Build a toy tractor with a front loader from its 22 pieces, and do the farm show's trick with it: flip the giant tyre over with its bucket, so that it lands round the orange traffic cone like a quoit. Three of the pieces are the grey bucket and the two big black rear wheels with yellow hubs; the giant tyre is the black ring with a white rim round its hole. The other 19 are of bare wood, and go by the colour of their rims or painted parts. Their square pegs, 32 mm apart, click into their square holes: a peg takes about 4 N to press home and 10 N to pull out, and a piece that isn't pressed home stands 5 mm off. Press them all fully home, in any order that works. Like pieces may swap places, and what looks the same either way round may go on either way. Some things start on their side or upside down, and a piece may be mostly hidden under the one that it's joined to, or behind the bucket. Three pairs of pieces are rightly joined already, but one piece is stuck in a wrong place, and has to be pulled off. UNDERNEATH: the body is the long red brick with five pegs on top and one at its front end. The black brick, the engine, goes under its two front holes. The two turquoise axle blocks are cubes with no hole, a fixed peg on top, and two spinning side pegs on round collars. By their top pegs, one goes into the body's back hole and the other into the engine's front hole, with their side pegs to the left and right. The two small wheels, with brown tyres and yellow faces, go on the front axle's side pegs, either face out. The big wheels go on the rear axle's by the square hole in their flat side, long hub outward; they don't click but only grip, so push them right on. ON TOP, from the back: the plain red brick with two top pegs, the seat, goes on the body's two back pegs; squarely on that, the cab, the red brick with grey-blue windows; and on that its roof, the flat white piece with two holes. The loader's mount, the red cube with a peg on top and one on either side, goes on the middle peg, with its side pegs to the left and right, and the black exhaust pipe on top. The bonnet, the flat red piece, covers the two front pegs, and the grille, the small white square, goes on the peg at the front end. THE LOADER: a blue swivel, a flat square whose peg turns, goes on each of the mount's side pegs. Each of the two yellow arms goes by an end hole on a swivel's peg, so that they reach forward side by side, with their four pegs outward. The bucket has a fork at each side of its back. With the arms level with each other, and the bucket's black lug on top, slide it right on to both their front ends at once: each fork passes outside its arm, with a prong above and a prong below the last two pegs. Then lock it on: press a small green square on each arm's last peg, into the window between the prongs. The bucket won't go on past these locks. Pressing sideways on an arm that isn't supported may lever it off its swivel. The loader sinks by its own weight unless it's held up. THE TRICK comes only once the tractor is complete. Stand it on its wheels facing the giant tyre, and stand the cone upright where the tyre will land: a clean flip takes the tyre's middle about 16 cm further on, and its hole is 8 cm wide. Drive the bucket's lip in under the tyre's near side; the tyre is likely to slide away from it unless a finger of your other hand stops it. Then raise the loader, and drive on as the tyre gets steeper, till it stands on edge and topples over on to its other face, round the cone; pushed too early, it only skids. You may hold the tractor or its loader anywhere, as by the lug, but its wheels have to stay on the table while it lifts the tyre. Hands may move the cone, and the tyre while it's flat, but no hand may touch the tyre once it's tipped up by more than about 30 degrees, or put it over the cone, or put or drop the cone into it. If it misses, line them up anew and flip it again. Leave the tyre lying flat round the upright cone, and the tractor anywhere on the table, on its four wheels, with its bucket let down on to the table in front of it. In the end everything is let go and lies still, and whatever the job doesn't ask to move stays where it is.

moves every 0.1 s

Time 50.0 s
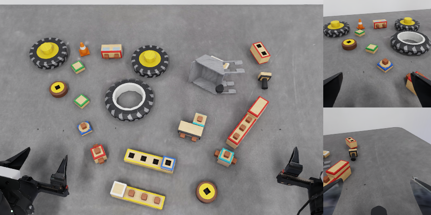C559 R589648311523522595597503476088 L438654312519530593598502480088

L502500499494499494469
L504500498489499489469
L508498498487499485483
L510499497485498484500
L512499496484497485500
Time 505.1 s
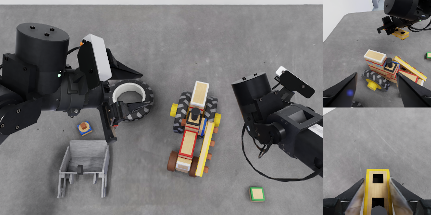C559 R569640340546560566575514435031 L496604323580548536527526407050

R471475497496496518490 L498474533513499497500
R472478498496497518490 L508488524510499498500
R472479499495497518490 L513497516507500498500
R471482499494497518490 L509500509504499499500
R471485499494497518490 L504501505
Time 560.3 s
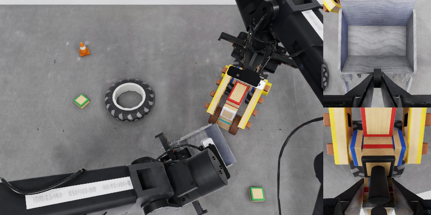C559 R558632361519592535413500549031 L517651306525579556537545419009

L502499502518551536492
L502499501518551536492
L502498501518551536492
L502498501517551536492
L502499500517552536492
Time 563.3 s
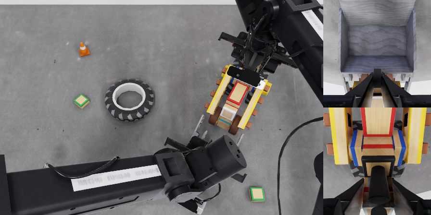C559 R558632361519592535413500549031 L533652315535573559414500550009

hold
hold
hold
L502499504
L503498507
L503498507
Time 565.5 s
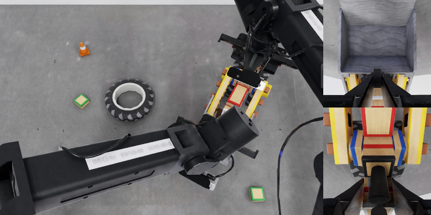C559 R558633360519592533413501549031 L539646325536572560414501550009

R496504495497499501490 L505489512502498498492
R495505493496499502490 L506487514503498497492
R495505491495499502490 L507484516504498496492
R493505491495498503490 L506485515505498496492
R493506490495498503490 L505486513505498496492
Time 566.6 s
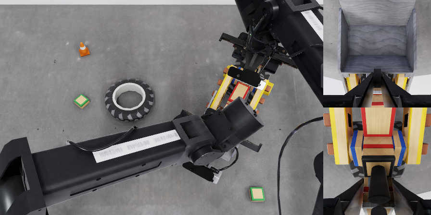C559 R559633361521592534413501550031 L541646328535573559414501551009

R497499500500499502490 L499498501
R498499500500500501490 L498498500501499500492
R498499500 L498498500
R498499500 L499498500
L499498500
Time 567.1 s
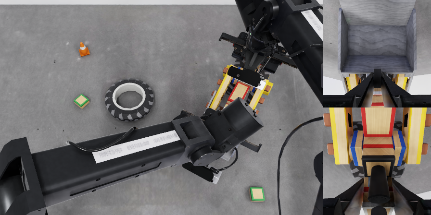C559 R558633361520592534413501550031 L541646328535573559414500550009

L499498500
L499498500
L499498500
L499498500
hold
hold
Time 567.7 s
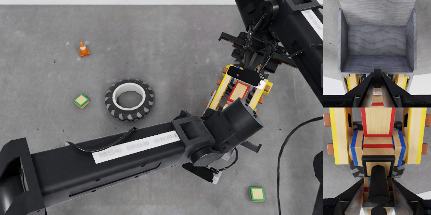C559 R558632361520592534413501549031 L540645328534573559413500550009

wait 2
R499508499502500499490 L500509500
R499514498504500498490 L500517499501500499492
R500510499503500498490 L501513500
R501506500504500498490 L503509501
R502505500505500498490 L503509502503500498492
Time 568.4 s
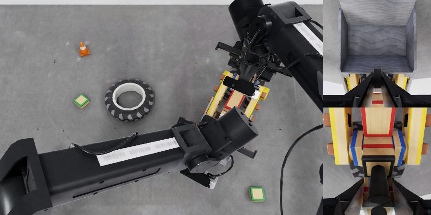C559 R557638360521591536413500550031 L540651327534573559413500550009

R501506500505500498490 L502510502
R501503501504501498490 L502506502
R501501501503501498490 L503505503
R502502500503500498490 L503506503
R502502500503500499490 L503505502
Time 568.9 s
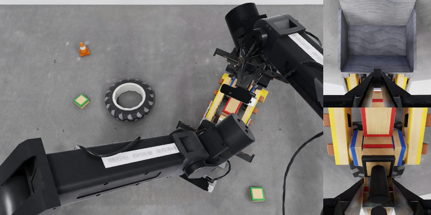C559 R557641360523589539413500550031 L540655326535572560414500550009

R501501500 L502504502503500498492
R501502500502500499490 L502505502503500498492
R500502500 L502505502
R500503500 L501504501
R500503500 L501503501
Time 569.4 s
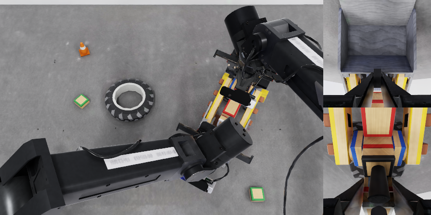C559 R557642360524588541413500550031 L540657327536570562413500550009

R500502500 L501502501
R500502500 L501502501
R500503500 L501502500
R500502500 L501502500
L501502500
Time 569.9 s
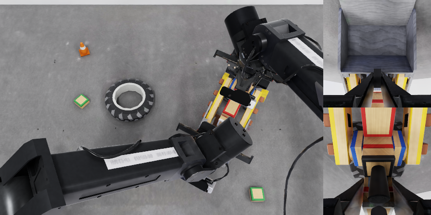C559 R557642360524588542413500550031 L540657327536570562413500550009

hold
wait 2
R500501500500500499522
R500501500501500499522
R500501499500500500517
R502500498
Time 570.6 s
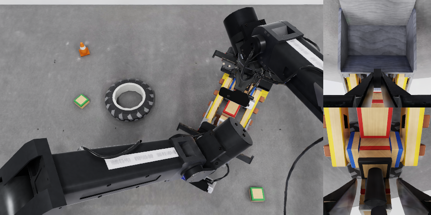C559 R557642360523587543413499549051 L540657327536570562414500550009

R502500498
hold
hold
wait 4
R499495497
R498490495
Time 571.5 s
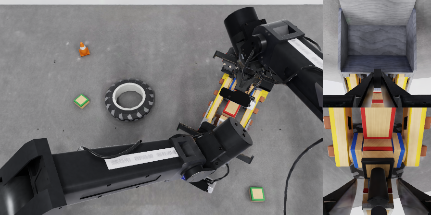C559 R557641359524588542413500549051 L540657327536569562414500550009

R497487494
R496487494
R497487493
R497486492
R495479489500501499507
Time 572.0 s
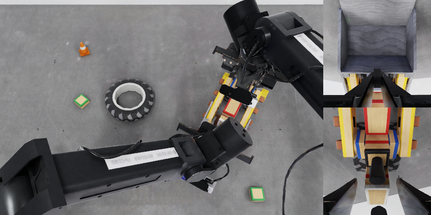C559 R555634356523588542413499549053 L540657327536569562414500550009

R494472486500501499507
R496468478499501501500
R499467473498501501500
R500481481503521511500
R500496491508542521500
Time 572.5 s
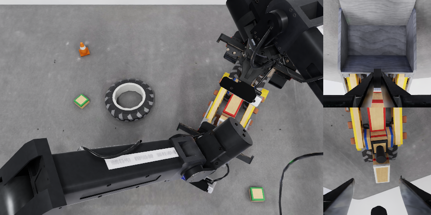C559 R554620348523588542423490563058 L540657327536569562414500550009

R500503498511554526500
R499502500513556528500
R498502501514557528500
R498502501514557528500
R499502501514558528500
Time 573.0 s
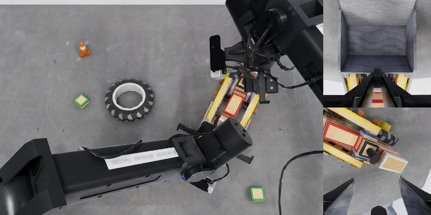C559 R554621347523588541508457590058 L540657327536569562414500550009

R499502501514558528500
R498502502514558528500
R498501502515558528500
R498502502515558528500
R499501502515558528500
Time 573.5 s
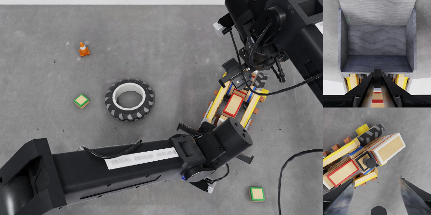C559 R553621347523589540587463533058 L540657327536569562414500550009

R499501502515558528500
R499501502515558528500
R499501502515558528500
R500500502515558528500
R500499503516558527500
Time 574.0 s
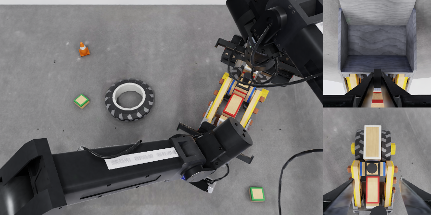C559 R553621347522589539582504444058 L540657327536569562414500550009

R501499503516558527500
R503494492508539519500
R504489481501519511500
R507492469495509508500
R509498464492507509500
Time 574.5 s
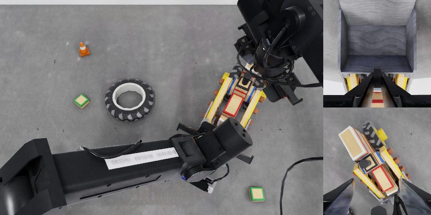C559 R554618339517592534545524414058 L540657327536569562414500550009

R509502466492507508500
R509508468492507508500
R510513467492507508500
R509514470493506508500
R508516472494506508500
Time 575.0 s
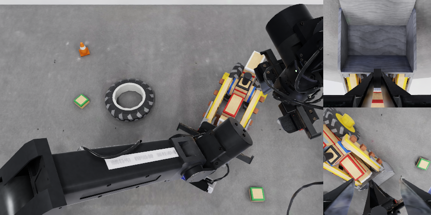C559 R558622324507597521533518407058 L540657327536569562414500550009

R508520473494507509500
R508520474494507509500
R508522476495507508500
R507525477495507508500
R507525478495506508500
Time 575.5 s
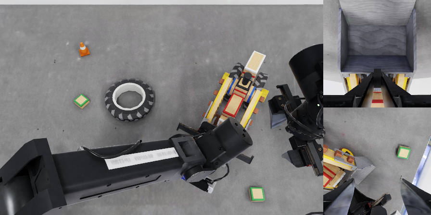C559 R562634309493599509518510402058 L540657327536569562414500550009

R506526480495506508500
R505529481496506508500
R504529482496505507500
R503530485497505506500
R503532487497505506500
